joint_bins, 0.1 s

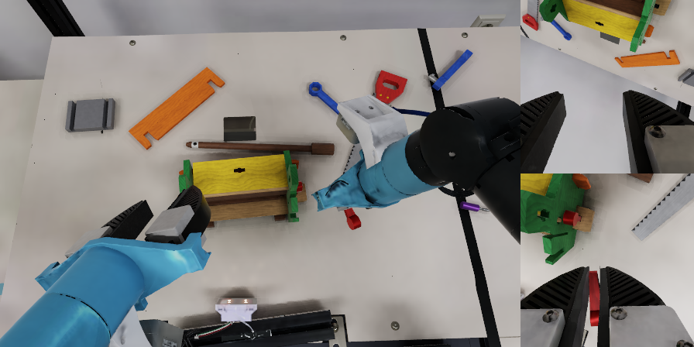R joints 17 80 -58 11 63 -4, 248 -158 117, 10 21 -97, 32 -93 -17, 9. L joints -80 65 -57 46 67 76, 208 65 243, 71 -23 -66, -8 91 -40, 51. Camera 105 -31 619, 34 -1 -94, -3 -100 0

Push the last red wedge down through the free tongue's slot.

129 127 125 135 127 135 0 122 124 134 139 128 112 138
